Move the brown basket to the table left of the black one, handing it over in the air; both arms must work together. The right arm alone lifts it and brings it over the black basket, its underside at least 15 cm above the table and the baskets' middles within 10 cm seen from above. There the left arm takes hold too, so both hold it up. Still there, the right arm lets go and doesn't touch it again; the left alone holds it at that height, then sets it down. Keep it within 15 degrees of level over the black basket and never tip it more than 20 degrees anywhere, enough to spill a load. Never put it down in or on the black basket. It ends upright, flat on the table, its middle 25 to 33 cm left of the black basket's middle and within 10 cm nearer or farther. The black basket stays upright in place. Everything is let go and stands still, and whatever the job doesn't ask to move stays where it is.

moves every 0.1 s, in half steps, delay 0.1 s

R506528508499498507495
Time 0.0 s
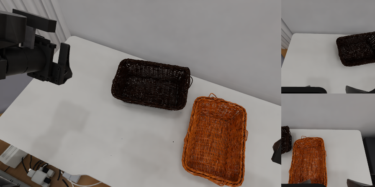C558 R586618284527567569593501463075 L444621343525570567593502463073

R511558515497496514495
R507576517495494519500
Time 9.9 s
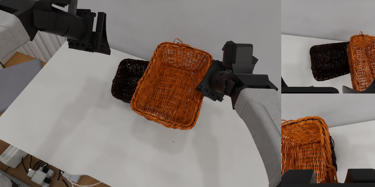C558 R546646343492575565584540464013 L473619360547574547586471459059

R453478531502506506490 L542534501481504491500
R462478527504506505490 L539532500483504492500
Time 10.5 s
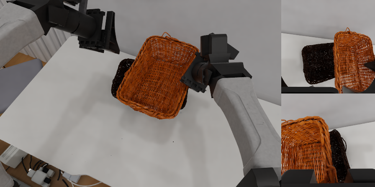C558 R537646350494575565584540462013 L479623363552575541584464459059

R478476514502504506490 L526528500487502495500
R479476511502504506490 L526528500488502497500
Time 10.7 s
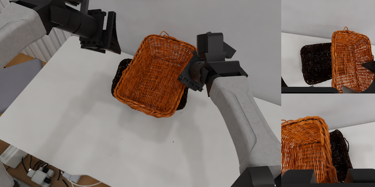C558 R535646352494575565583540462013 L480623363553575540583462460059

R477476512504502505490 L527528501488502497500
R477476512504502505490 L526528500488504497500
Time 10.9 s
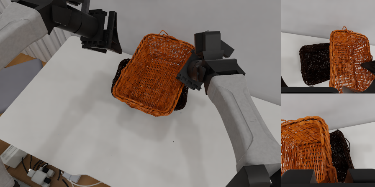C558 R534646352495576565583540461013 L481623364554575539583461460059

R480478509504502505490 L523528497488504497500
R485478505502502506490 L519528494488502498500
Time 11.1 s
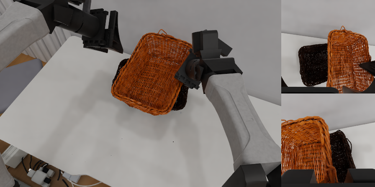C558 R533646353495575566583540461013 L482624364554575538583461460059

R490478502502502506490 L517526495488502498500
R493476503504500505490 L515526495491502500500
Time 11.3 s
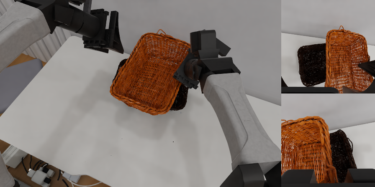C558 R532646353495576565583539461013 L482624364555575538582460460059

R493476503504500505490 L515526495491502500500
R492476501504500505490 L513524494491500500500
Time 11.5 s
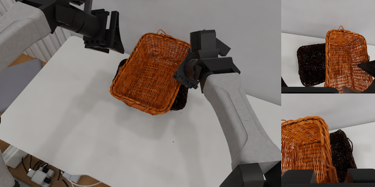C558 R532646354495576565583539461013 L482625364555575537582459460059

R492478501504500505490 L507516497494500501500
R494482501 L503508497
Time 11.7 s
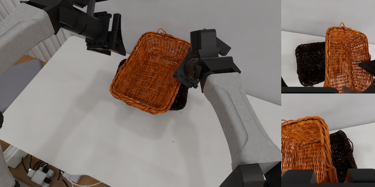C558 R532646354495575566583540461013 L484626364555576535582458460059

R494484501
R494484501
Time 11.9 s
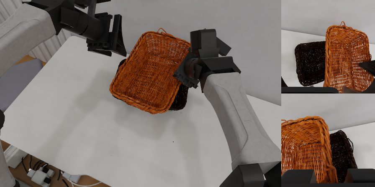C558 R532645354495575566582540460013 L484627364555576535582458461059

R495488498
R497490497
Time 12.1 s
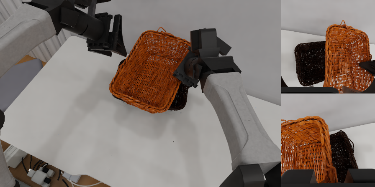C558 R532645354494575566582541461013 L484627364555576535582458461059

R497490499
R499490498
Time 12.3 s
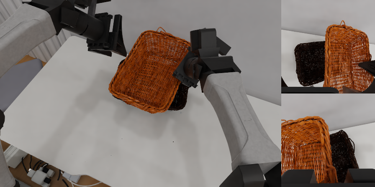C558 R531645354494575566582541461013 L484627364555576535582458461059

R499490498
R501492497
R501492497
R501492497
R502492499
R502492499
R502492499
R502492499
R501492497
R502494499
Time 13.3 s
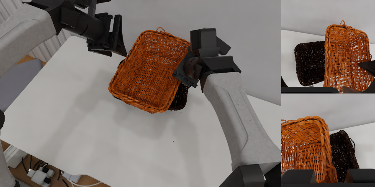C558 R531644354493575566582542461013 L484627364555576534582458461059

hold
R502504499
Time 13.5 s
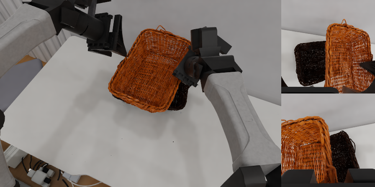C558 R531643354493574567582542462013 L484627364555576534582458461059

R502506499
R502506499
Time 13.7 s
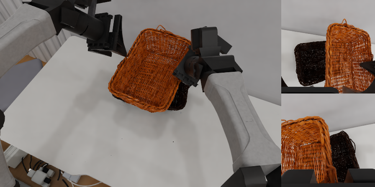C558 R531643354493574567582542462013 L484627364555576534582458461059

R502508499 L517522510
R502508499 L534542518
R502506499 L545556524
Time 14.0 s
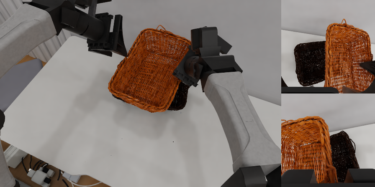C558 R531643354493574567582542462013 L485627364556575535581458460059

R502506499 L531560517
R500506500 L523556518
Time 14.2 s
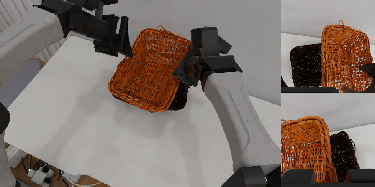C558 R531643354493574567582542462013 L489631365557575535581458459059

R500506500 L518544523500496500500
R500506500 L519542524
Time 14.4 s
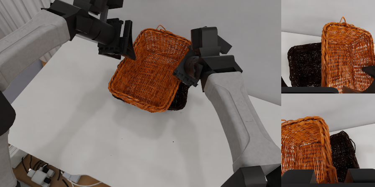C558 R531643354493574567582542462013 L491633366556575535581458459059

R500506500 L518544516
R500506500 L514546513495498504500
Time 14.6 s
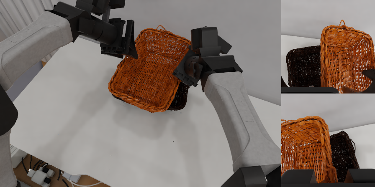C558 R531643354493574567582542462013 L493635367557574536581458458059

R500506500 L513538514
R500506500 L512530517
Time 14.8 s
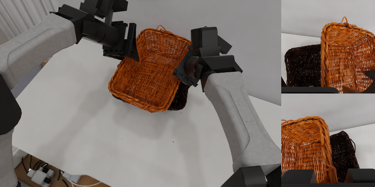C558 R531643354493574567582542462013 L494638367556575534581458459059

R500506500 L513522520
R500506500 L516518521
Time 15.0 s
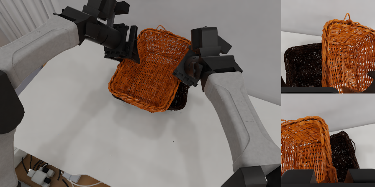C558 R531643354493574567582542462013 L494640367556576533581459459059

R500506500 L515516520
R500506500 L512508519504496498460
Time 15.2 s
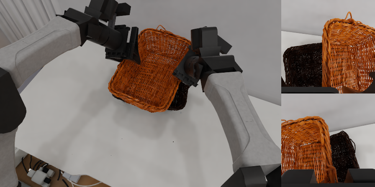C558 R531643354493574567582542462013 L495642368555577533581459459059

R500506500 L509502520503496497460
R500506500 L505500517503496497460
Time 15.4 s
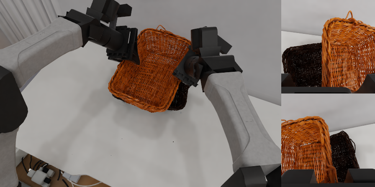C558 R531643354493574567582542462013 L495642368555576533581459459035

R500504500 L505500515504496498476
R497504499 L509498511503498497487
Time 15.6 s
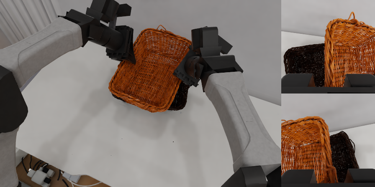C558 R532643354494574567582542461013 L495643369554577534582459460013

R497504499 L509498511503498497487
R497504499 L509498511501500497487
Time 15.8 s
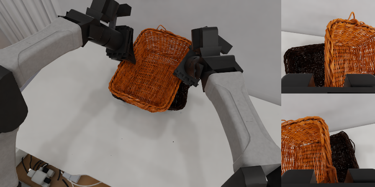C558 R532643354494574567582542461013 L495643369555577534582459460013

R497504499 L508498509
R495504498 L506496508
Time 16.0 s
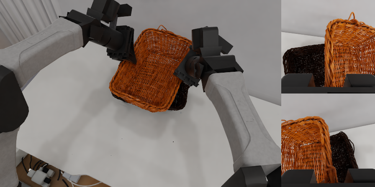C558 R532643354495574567582542461013 L496643369555576534582459459013

R492504497 L502494506
R490504498 L500494504
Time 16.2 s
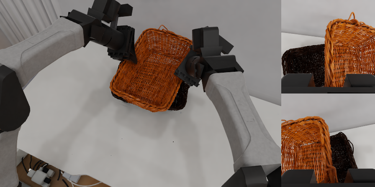C558 R533643354495574567582541460013 L496643369556576534581459459013

R490504498 L500494504
R490504498 L500494504
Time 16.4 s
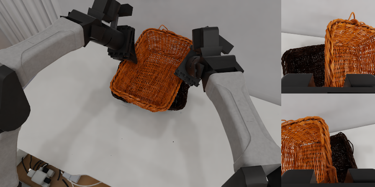C558 R533643354495574567582541460013 L496643370556576534581459459013

R492504497 L500494504
R490504498 L499496503
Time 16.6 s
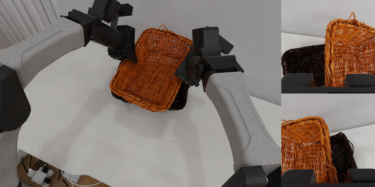C558 R533643354495574567582541460013 L496643370556576534581459459013

R492504497 L499496503
R492504497 L499496503
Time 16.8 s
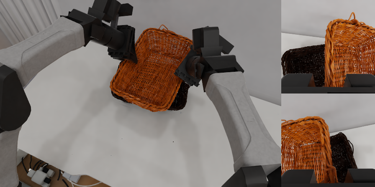C558 R533643354495574567582542460013 L496643370555576534581459459013

R492504497 L499496503
R492504497 L501496502
R492504497 L501496502
R492504497 L501496502
R492502497 L501496502
R494502496 L501496502
R495502498 L501496502
R495502498 L501496502
R495500498 L501496502
R495500498 L501496502
R495500498 L501496502
R495500498 L501496502
R495500498
R495500498
R496500500
R496500500
R496500500
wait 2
R497500499498500501540
R497500499498500501540
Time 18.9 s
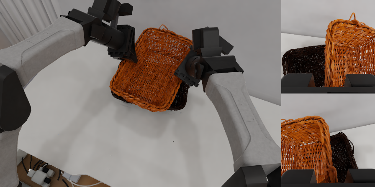C558 R532644354494574567582542461016 L496643370555576534582459459013

R500496504503500501538
R539492520507512495516 L494512487499506503490
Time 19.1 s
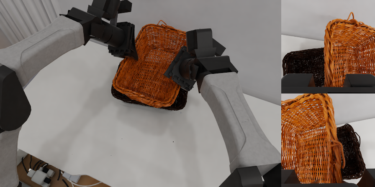C558 R525644351487576564583544465050 L497641372555575537583458462013

R558494523506518493500 L495514485497508503490
R557494521506518493500 L495516485497508503490
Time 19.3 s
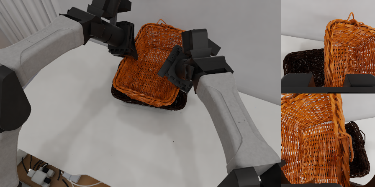C558 R524644351486576564583544467057 L497641372555575538583458463013

R547496519506516493500 L495516485497508503490
R532498513504512494500 L495516485497508503490
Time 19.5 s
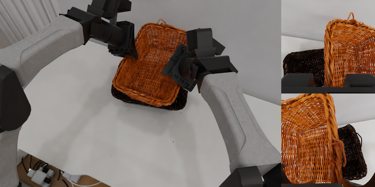C558 R527644353488575565583544465056 L497641372555575538583458462013

R515500504500508496500 L496510486499508503490
R506478480 L498504490
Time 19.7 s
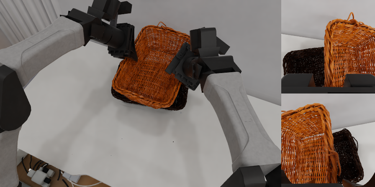C558 R530643354491574566582543463056 L496642371555575536582459461013

R507456460 L499498494
R505450450 L501494497
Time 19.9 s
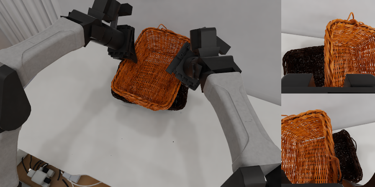C558 R530643353492574566582542462056 L496644370555576535582459460013

R510432437 L500490500
R515422428 L500490500
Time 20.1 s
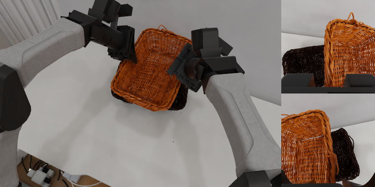C558 R531641350493575566582542461056 L496644370555576534582459460013

R520424420 L500490500
R518446440 L500490500
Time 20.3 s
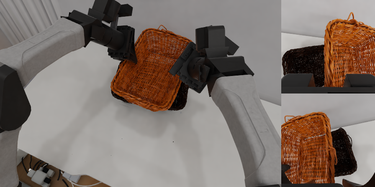C558 R532635346493574567582543461056 L496644370555576534582459460013

R521456438 L487490506501498497490
R526466430 L472492512502496499490
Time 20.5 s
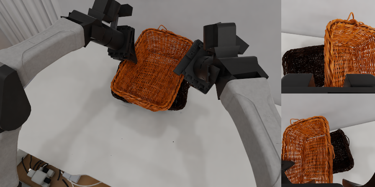C558 R534629342494573568581543461056 L496644370555576534582459460013

R532464417496494500500 L461492515
R522464436497494499500 L463488516
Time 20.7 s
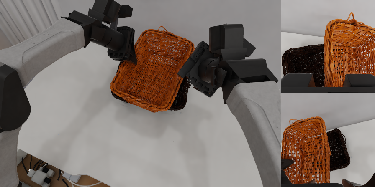C558 R536627338495574567581543459056 L495645370555577533582459460013

R516466445500492500500 L446482526504494498490
R511478450498490501500 L430480530504494498490
